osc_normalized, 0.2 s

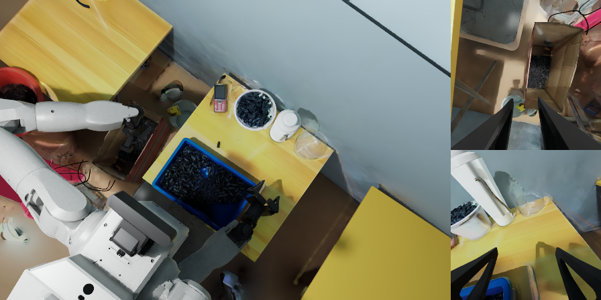R 437 -257 606, 92 -4 -38, -16 -94 -30, 89. L 301 325 514, -25 -3 -97, -25 97 3, 37. Camera 290 -124 1962, 13 8 -99, 59 -81 1

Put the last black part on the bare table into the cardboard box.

[0.000, 0.000, 0.000, 0.000, 0.000, 0.000, -0.99, 0.115, -0.192, 0.269, -0.005, 0.098, 0.061, 0.18]
